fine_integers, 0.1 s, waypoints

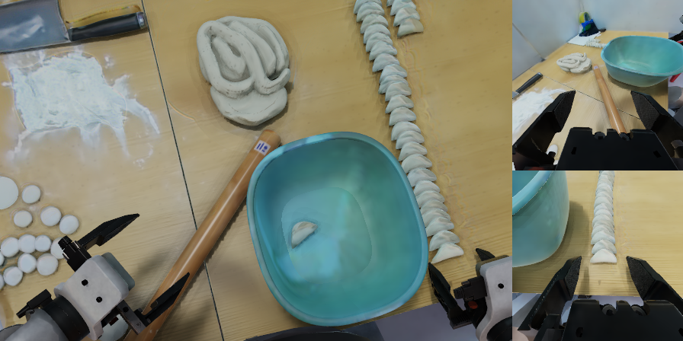R 98 -260 34, 79 2 -62, 2 -100 -1, 63. L 199 96 141, 45 -78 -44, -89 -45 -11, 82. Camera 114 5 723, 24 -6 -97, -26 -97 0
9775,-26046,3423,-28111,-221,-13697,6312,19853,9595,14067,19374,-12864,12982,8220

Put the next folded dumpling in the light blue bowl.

10445,-25762,2432,-28148,-162,-13619,6396,19859,9556,14106,19285,-12941,12972,8220
